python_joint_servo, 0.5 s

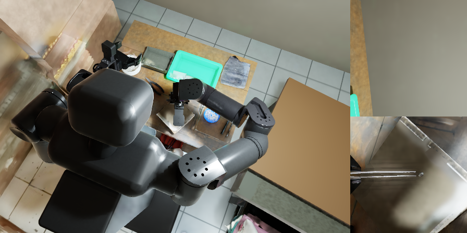R joints -61 -37 94 -106 54 -31 65, 359 -58 66, 24 8 -97, -35 94 -1, 9. L joints 23 9 3 -136 9 38 -6, 464 215 219, 95 -18 -25, -18 -98 1, 107. Camera -18 -194 1112, 27 11 -96, 38 -92 0
right.servo_j([-1.070, -0.638, 1.644, -1.858, 0.943, -0.541, 1.132])
right.gripper.move(0.009)
left.servo_j([0.393, 0.162, 0.047, -2.375, 0.163, 0.671, -0.101])
left.gripper.move(0.107)

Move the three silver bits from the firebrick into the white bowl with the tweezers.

right.servo_j([-1.057, -0.660, 1.649, -1.897, 0.953, -0.527, 1.143])
right.gripper.move(0.007)
